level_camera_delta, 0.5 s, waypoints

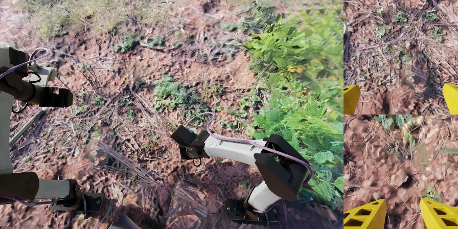R 79 806 340, -4 94 34, 99 -1 15, 38. L -415 534 420, 1 88 47, 100 1 -3, 94. Camera 880, 0 83 56, 100 0 0

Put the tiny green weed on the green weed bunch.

R546523491498514499501 L500500500
